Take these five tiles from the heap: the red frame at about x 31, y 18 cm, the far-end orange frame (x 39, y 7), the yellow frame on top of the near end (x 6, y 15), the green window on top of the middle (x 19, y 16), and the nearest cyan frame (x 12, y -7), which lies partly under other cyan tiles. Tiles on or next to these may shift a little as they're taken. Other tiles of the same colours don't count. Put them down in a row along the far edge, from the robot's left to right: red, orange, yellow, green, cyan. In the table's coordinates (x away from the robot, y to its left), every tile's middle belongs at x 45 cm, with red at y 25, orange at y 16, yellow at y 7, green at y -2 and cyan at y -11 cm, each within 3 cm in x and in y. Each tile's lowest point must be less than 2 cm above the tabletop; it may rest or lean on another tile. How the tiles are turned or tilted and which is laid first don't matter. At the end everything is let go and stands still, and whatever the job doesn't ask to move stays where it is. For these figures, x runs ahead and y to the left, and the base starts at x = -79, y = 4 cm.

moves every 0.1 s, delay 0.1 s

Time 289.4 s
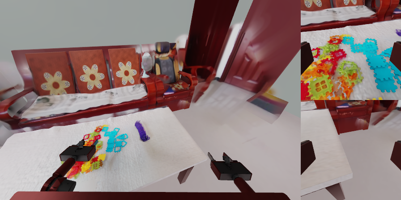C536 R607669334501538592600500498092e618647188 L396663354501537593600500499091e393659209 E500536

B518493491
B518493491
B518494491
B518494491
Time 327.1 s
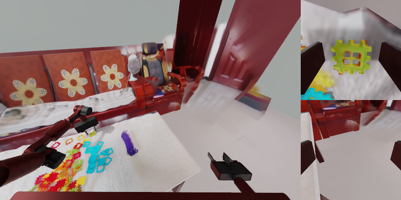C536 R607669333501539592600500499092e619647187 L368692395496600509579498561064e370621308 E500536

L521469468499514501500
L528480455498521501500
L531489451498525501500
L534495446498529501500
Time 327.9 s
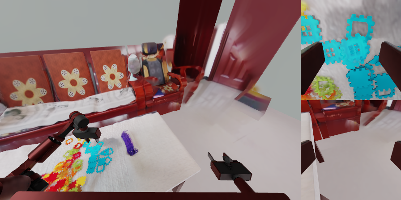C536 R607669333501539592600500499092e619647187 L392679362500600507600501498064e361634290 E500536

L534504448498536501500
L533504450498535501500
L530505453497532502500
L526504461498530501500
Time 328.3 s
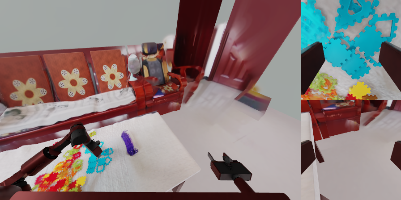C536 R607669333501539592600500499092e619647187 L409681337501600503580501441064e357638282 E500536

L521505468498527501500
L514505478499522501500
L510504485499518501500
L504502493499509500500
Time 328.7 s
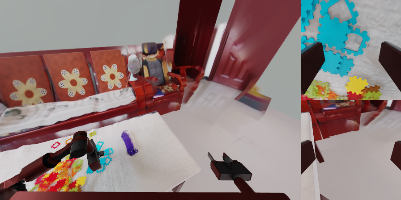C536 R607669333501539592600500499092e619647187 L417683325500600501555501416064e357639281 E500536

hold
hold
hold
hold
L500509493501505500460
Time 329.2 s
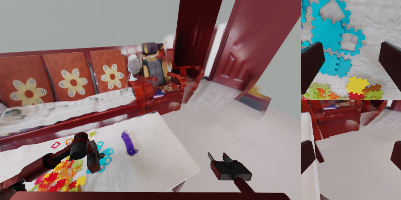C536 R607669333501539592600500499092e619647187 L418684323500600500548500412064e356638281 E500536

L499518486501510500460
L498522487501513500479
L499523491501515500491e498509480
L499518496501511500500e504511482
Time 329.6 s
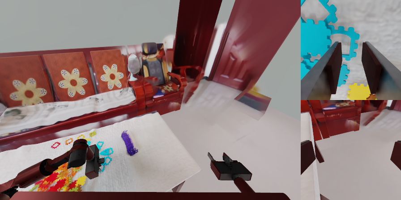C536 R607669333501539592600500499092e619647187 L417691319500600502532502405022e353639276 E500536

L499513499500505500500
L500507499
hold
hold
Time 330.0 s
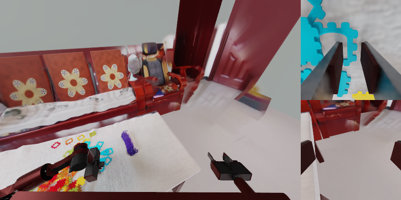C536 R607669333501539592600500499092e619647187 L416696318500600502525502403020e354642272 E500536

hold
L501500500
L502501501
L503502500
L502502500e509509492
L501502500e510510490
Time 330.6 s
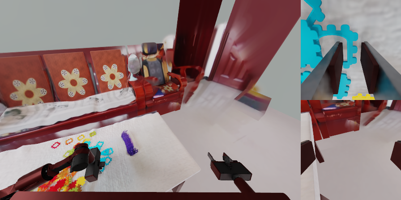C536 R607669333501539592600500499092e619647187 L417697319500600502525503403020e355642272 E500536

L501503499
L500503500
L500502500
L500502500
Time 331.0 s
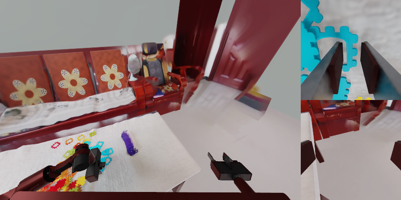C536 R607669333501539592600500499092e619647187 L417698318500600502525502403020e357645269 E500536

Le505504495
hold
hold
L500499500
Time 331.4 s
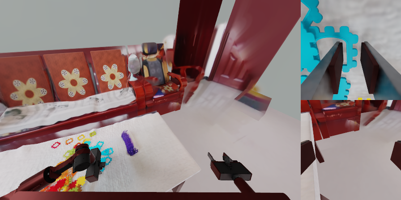C536 R607669334501539592600500499092e619647187 L417698318500600502525502403020e358646268 E500536

L500498500
L500498499
hold
hold
hold
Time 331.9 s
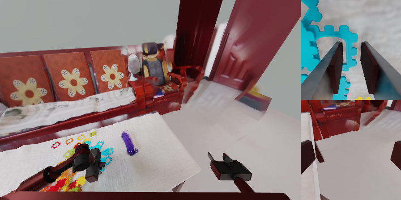C536 R607669333501539592600500499092e619647187 L417698318500600502525502403020e358646268 E500536

hold
L500499500500500500480
L500499500500500500480
L500500500500500500492
L500500500500500500492
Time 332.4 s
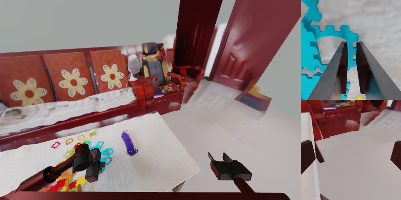C536 R607669333501539592600500499092e619647187 L417698318500600502525502403009e358646268 E500536

L500499500500500500492
L501498496
L502498493
L503497489
L503495487
L503491490
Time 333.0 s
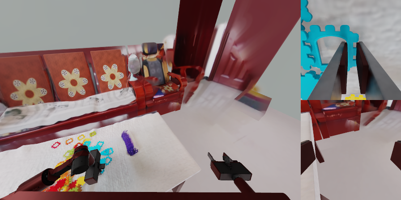C536 R607669333501539592600500499092e619647187 L418697316500600502525502403009e358646267 E500536

L502487494e509506496
L500479499e511504501
L500473501
L500483502
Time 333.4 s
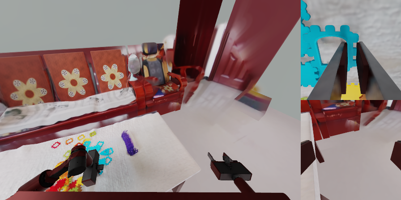C536 R607669333501539592600500499092e619647187 L418690312499600502525502403010e361648266 E500536

L500496501
hold
hold
L496495512
L492491525501500501491
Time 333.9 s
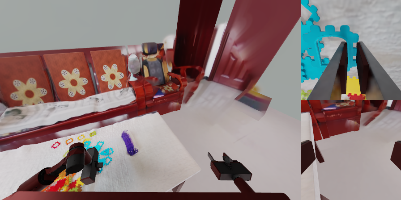C536 R607669333501539592600500499092e619647187 L419687313500600503525503403010e362648268 E500536

L488490540503500501491
L485491549
L483492553502499501491
L481494555503499502491
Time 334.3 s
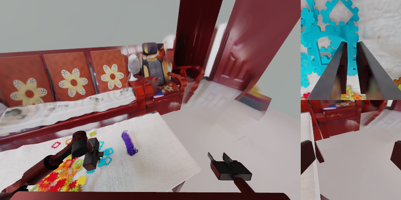C536 R607669333501539592600500499092e619647187 L414683331499600505525505403010e361642279 E500536

L482496555504500502491
L483497554504500502491
L483499554503500502491
L483500554503499501491
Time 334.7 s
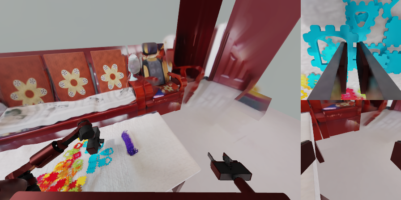C536 R607669333501539592600500499092e619647187 L405683354495599509524510404010e360634290 E500536

L483502554503499501491
L483504554503500502491
L485506552503500501491
L485509549502500501491
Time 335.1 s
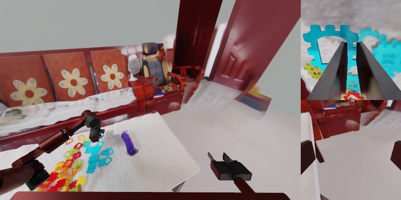C536 R607669333501539592600500499092e619647187 L398684374493599513524514404010e362627299 E500536

L487512543502500501491
L488515534
L492516525
L496518516
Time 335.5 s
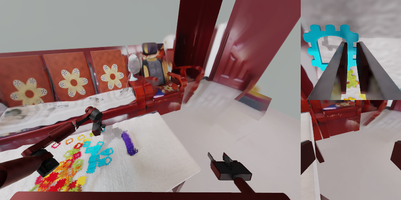C536 R607669333501539592600500499092e619647187 L392691394492598515524517404010e369621308 E500536

L499514508
L500510503
L500505501501500500514
L500501500501500500513
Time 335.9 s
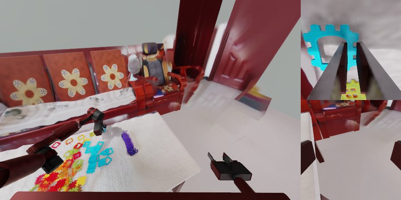C536 R607669333501539592600500499092e619647187 L391696397492598516524517405014e372620311 E500536

hold
hold
hold
hold
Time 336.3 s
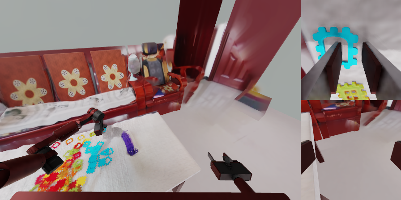C536 R607669333501539592600500499092e619647187 L392696398492598517524518405023e372620310 E500536

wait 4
L499488499
L499477499
L497462496
L495450494
L492447490500500501540
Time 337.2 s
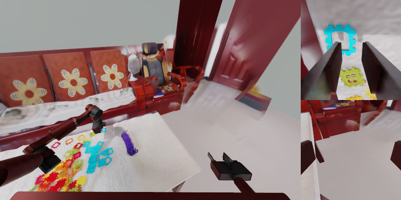C536 R607669333501539592600500499092e619647187 L392685396492598516524517404023e369618310 E500536

L489450485500500501540
L489459486500500500540
L489466487500500500529
L492477489500500500511
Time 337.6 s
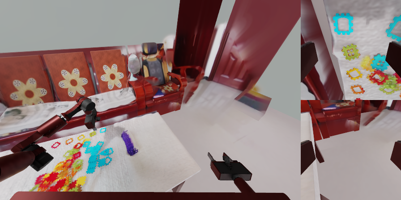C536 R607669333501539592600500499092e619647187 L388665390492598516524518404086e361614310 E500536

L494485492
L497492496
L499498499
hold
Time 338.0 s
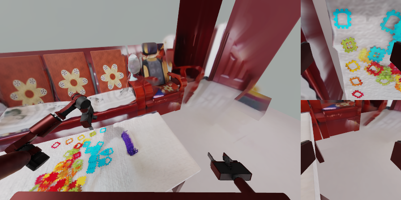C536 R607669333501539592600500499092e619647187 L386659388492598516524518405092e358612309 E500536

hold
hold
hold
hold
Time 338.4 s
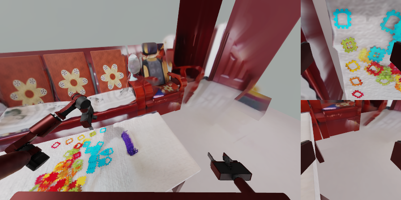C536 R607669333501539592600500499092e619647187 L386659388492598516524518405092e358612309 E500536

hold
hold
hold
hold
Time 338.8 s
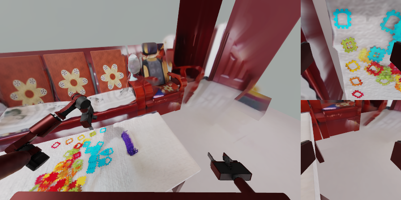C536 R607669333501539592600500499092e619647187 L386659388492598516524518405092e358612309 E500536

hold
hold
hold
hold
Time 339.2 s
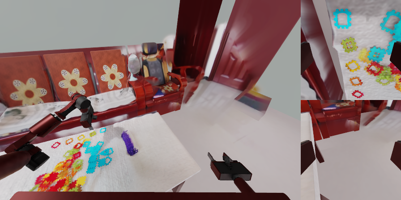C536 R607669333501539592600500499092e619647187 L386659388492598516524518405092e358612309 E500536

done
